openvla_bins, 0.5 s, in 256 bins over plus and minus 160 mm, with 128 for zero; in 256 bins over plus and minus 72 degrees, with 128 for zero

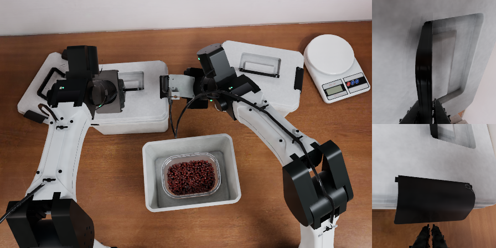R -25 -94 848, -66 -6 75, 1 -100 -7, 0. L -169 -90 821, 24 -16 96, -7 -99 -15, 7. Camera 913, -4 -33 -94

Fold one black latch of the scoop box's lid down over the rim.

129 127 128 129 128 128 0 128 129 128 127 129 129 0
